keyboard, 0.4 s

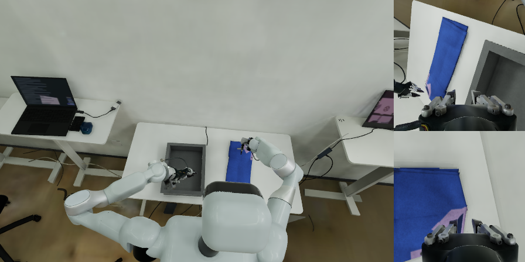R 395 1385 820, 1 85 53, 32 -51 80, 30. L 14 1251 528, 65 71 28, -68 70 -19, 31. Camera 1452, 2 83 56, 100 -2 0

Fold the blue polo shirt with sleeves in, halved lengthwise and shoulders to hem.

R> d5 f2 w13 i1 L> x1
